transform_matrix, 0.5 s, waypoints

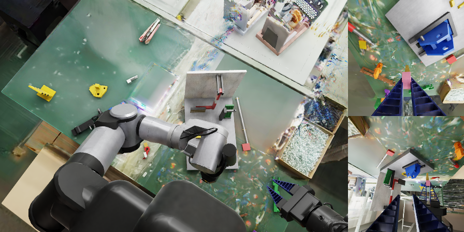R 318 -224 208, 25 65 -71, -97 23 -12, 27. L 274 -60 136, 0 -21 -98, 100 -1 0, 15. Camera 118 25 1130, 24 15 -96, 53 -85 0
right matrix: -0.084 -0.965 0.247 0.318 -0.720 0.231 0.655 -0.224 -0.689 -0.123 -0.714 0.208; gripper: 0.027
left matrix: 0.013 1.000 -0.003 0.274 0.978 -0.014 -0.206 -0.060 -0.206 0.000 -0.978 0.136; gripper: 0.015

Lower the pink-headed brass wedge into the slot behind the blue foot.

right matrix: -0.086 -0.965 0.249 0.318 -0.721 0.233 0.652 -0.224 -0.687 -0.124 -0.716 0.208; gripper: 0.028
left matrix: -0.486 0.872 -0.053 0.304 0.871 0.489 0.055 -0.051 0.073 -0.019 -0.997 0.111; gripper: 0.000
